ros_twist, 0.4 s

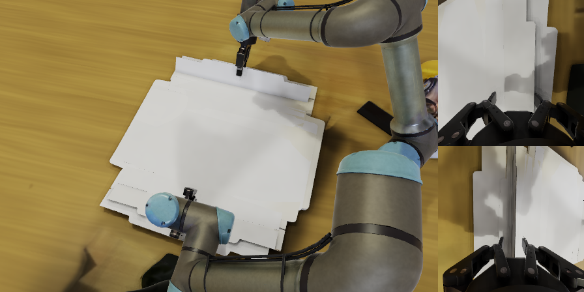R 576 -502 71, -6 42 -91, -13 90 42, 48. L 489 89 48, 5 -34 -94, -13 93 -34, 87. Camera 236 407 1070, 23 -48 -85, -90 -43 0

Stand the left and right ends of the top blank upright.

right_twist: {linear: {x: 0.002, y: -0.018, z: 0.001}, angular: {x: 0.00, y: 0.00, z: 0.00}}
right_gripper: {position: 0.048}
left_twist: {linear: {x: 0.004, y: -0.026, z: 0.032}, angular: {x: 0.00, y: 0.00, z: 0.00}}
left_gripper: {position: 0.088}
